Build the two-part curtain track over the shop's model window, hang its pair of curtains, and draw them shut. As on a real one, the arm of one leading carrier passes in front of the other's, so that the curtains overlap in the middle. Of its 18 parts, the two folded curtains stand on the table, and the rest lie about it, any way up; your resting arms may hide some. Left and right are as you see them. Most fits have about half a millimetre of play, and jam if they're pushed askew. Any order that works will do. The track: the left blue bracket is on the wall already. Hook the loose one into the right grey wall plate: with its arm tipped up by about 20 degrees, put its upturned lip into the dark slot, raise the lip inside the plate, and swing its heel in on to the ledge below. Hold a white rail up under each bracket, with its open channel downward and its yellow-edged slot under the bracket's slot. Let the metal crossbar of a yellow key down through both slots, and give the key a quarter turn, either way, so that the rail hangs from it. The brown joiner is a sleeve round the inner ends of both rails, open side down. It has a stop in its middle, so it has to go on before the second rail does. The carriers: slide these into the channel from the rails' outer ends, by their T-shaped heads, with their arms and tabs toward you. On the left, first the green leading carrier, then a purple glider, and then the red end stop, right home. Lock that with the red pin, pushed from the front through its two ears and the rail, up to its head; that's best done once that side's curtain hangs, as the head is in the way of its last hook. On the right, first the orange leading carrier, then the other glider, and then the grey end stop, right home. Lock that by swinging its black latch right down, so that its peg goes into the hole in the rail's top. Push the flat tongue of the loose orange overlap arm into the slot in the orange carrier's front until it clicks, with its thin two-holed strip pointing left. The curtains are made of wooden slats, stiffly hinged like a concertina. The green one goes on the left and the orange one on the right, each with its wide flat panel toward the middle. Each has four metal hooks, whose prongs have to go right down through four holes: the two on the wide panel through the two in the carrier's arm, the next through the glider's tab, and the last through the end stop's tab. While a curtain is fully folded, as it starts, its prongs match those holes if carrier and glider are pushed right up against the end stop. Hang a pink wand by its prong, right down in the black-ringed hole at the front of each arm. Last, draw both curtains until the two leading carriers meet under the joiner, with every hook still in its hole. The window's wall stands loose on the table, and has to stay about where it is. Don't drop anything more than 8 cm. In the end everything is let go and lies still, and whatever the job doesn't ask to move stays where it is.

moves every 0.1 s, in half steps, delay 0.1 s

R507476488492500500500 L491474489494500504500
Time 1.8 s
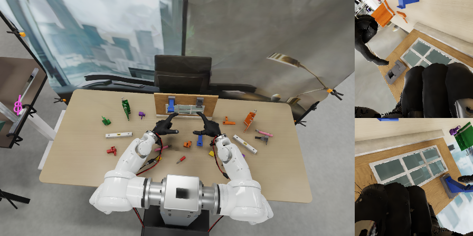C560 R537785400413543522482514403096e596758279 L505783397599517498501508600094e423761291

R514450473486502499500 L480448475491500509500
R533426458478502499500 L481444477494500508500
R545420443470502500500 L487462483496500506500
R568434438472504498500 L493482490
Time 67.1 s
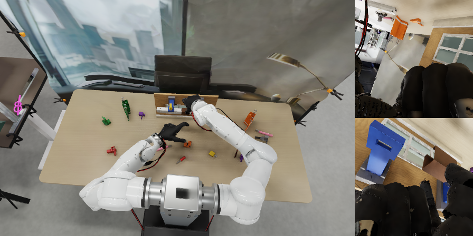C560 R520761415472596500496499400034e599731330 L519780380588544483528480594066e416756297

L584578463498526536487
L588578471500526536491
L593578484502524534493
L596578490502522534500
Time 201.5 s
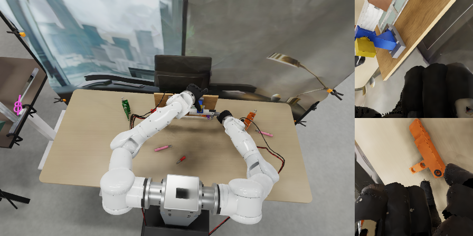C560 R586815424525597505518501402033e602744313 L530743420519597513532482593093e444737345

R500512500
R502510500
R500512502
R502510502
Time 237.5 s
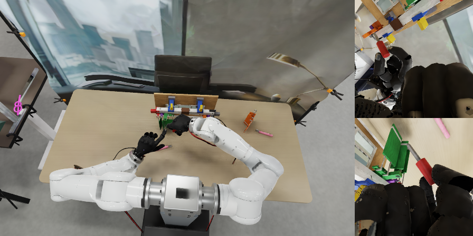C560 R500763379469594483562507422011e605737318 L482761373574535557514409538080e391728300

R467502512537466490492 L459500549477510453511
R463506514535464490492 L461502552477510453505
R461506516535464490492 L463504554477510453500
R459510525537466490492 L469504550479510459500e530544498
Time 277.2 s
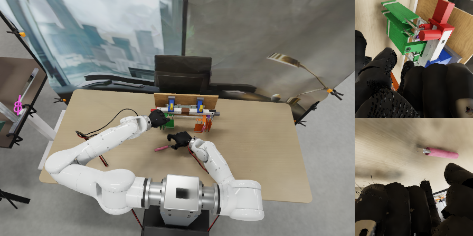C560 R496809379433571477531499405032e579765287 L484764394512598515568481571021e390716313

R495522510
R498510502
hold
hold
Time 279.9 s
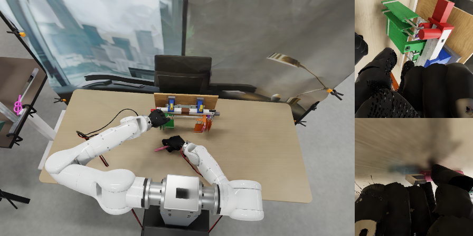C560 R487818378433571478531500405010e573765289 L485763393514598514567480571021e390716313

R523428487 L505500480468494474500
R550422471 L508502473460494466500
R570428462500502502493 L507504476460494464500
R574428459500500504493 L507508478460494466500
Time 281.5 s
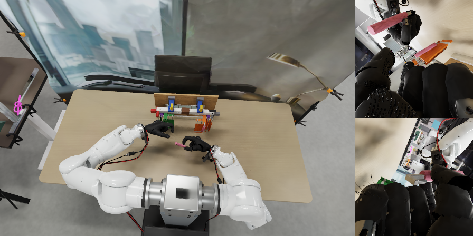C560 R516781366407483467537474411010e593760275 L497770378585504448550519584026e397732313

R520468505455510513493 L518526501458494465500
R517468509452512507493 L518524501458496465500e540552498
R509466513454516501493 L518522503458496465500e544552493
R503470520458520495493 L517520509458494465500
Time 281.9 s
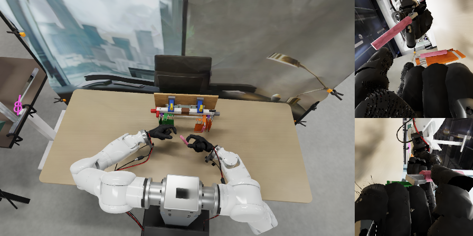C560 R520776368407466485532447422010e597757270 L501773379583465456554531578028e405741314

R493472522461524488493 L517516513460494464500
R488474527463528484493 L517516513460494464500
R483476525471526484493 L517512513462496468500
R482478525477524483493 L515510513466496472500
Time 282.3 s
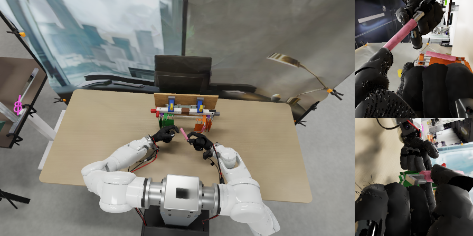C560 R520773374404475513512423437010e597757267 L504775382571434475560538570028e413749313

R481484521485518489493 L511506511477496481500
R479484517492512493493 L506506506485498489500
R489492509496506496493 L502502504494498494500
R492490502 Le508508494
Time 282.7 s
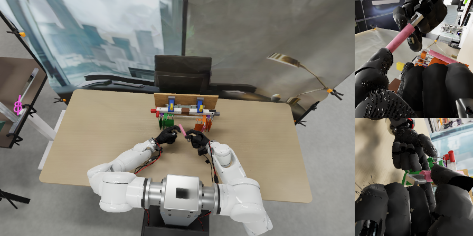C560 R517771378405486527498416446010e591760268 L506776384562422488564540566028e418753312

hold
hold
hold
hold
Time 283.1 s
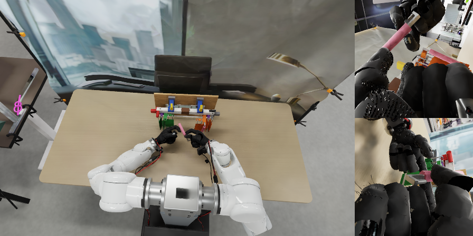C560 R517770378405485527498416446010e591760268 L506776384562422488563540566028e418754311

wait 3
L512486497500502498500
L524474497502502498500
L530466494
L528464494502500496500
L524466493
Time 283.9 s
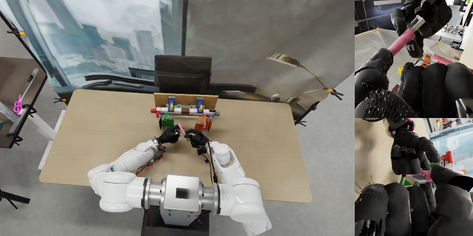C560 R517770378405485527498416445010e591760268 L511770383560421487565539566028e418753312

L522470493
L512482495502502500471
L504494498502502500471
L500500500500500502493
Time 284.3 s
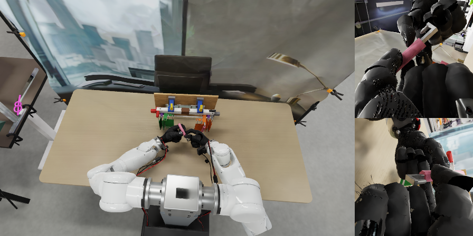C560 R517770378405485527498416446010e591760268 L514767382559421486565538566011e418753312

L500500500500500502493
L500500500500500500493
hold
hold
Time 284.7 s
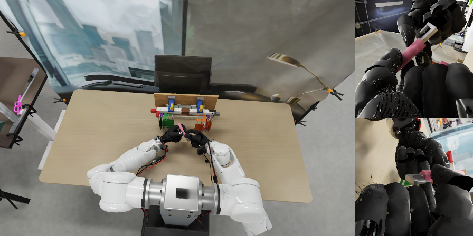C560 R517770378405485527498416445010e591760268 L514767382560421486565538566011e418753312

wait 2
R500500500500500500516
R500500500500500500516
R500500500500500500509
hold
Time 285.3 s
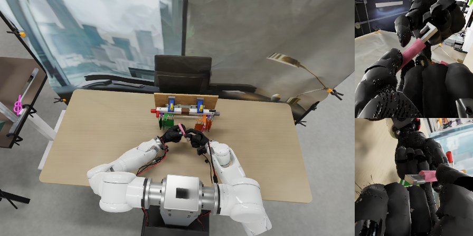C560 R517770378405485527498416445019e591760268 L514767382560421486565538566011e418753312

hold
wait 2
R520502495
R537506490
R553498489509496489500
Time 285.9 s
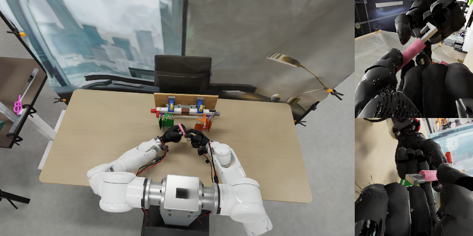C560 R518770377405484526499416445020e592759268 L514767382560421486565538566011e418753312

R555484489519490481500
R532468500528486472511 L494504504488494495493
R509460509532484468511 L491508509477488489493
R479452519536480468522 L484514507465486482493
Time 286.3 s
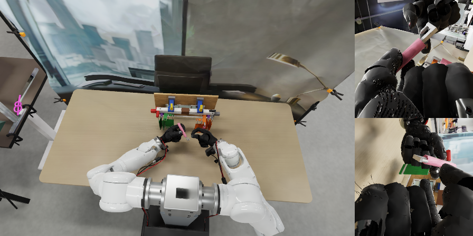C560 R526766376402496518491426433027e601754268 L513767383558419493564540566011e418753310

R466454528536480468519 L479514511458484476493
R446458535536480468526 L477514509454484475493
R436462542538480468518 L477514511454484475493
R427470545536478468525 L475512512454488475493
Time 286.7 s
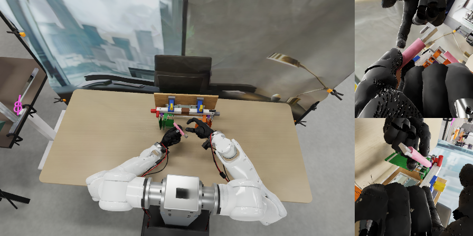C560 R517757383402520505486452413062e605752284 L508770387540413529564549559011e417755303

R421476547536478468518 L473512512454490473493
R419484549536480468521 L473510514456492471493
R421490547536480468514 L473510514456492471493
R434500540532482472506 L471510514456494471493
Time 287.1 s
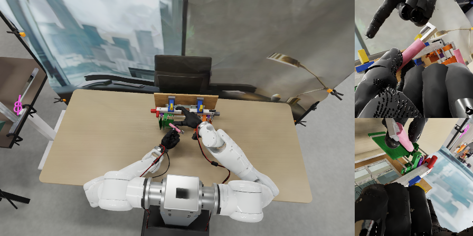C560 R503754392408539499490476403089e601751301 L503773390522420556570553548011e416756298

R446508533529484476500 L473508514458498469493e492500466
R465512522519488483500 L473508514458500469493e492498470
R477510515511492487500 L471508516458498467493
R491506509506498494500 L475508516462502466493
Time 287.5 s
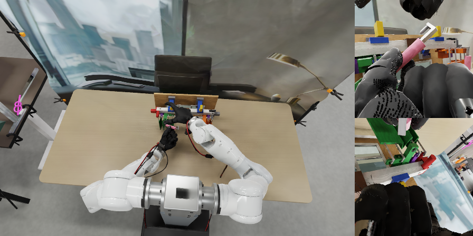C560 R494756398416554498499495400092e597749312 L496776394502443582582547531011e414755292

R496502502 L477510515462504464493
L477510517464504462493
L479508515466506462493
L481512515468508462493
